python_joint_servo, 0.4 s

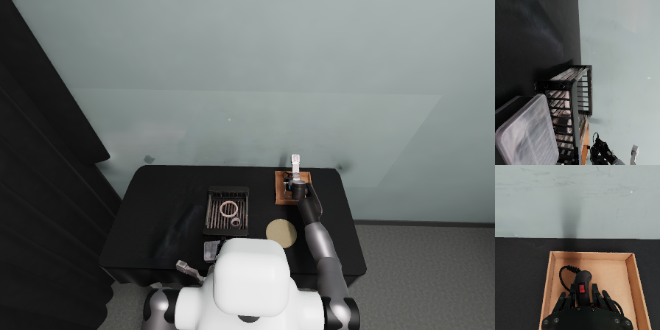R joints 45 11 -27 -59 40 45 -22, 708 -203 114, 76 -1 -65, -1 -100 1, 24. L joints 51 11 21 -129 -83 -19 4, 328 126 120, 96 -6 -28, 28 -2 96, 21. Camera -125 4 1234, 63 2 -78, 4 -100 1
right.servo_j([0.789, 0.195, -0.479, -1.029, 0.703, 0.785, -0.389])
right.gripper.move(0.024)
left.servo_j([0.883, 0.188, 0.359, -2.245, -1.454, -0.324, 0.068])
left.gripper.move(0.021)

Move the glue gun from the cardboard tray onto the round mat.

right.servo_j([0.767, 0.211, -0.448, -1.129, 0.721, 0.841, -0.428])
right.gripper.move(0.000)
